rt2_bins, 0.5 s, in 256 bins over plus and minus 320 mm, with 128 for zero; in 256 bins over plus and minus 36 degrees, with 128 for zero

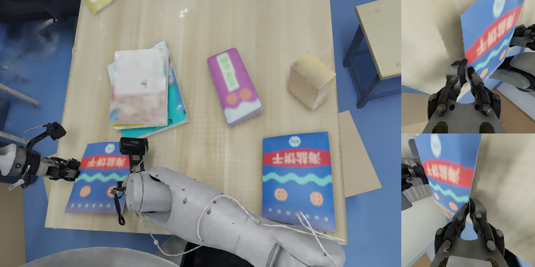R 242 211 41, 11 59 -80, 13 -80 -58, 0. L 260 373 47, -3 -57 -82, -33 -77 54, 0. Camera 190 -177 869, 23 23 -94, 10 -97 -22

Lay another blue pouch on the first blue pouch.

0 129 108 136 128 127 129 255 129 110 136 129 127 129 255
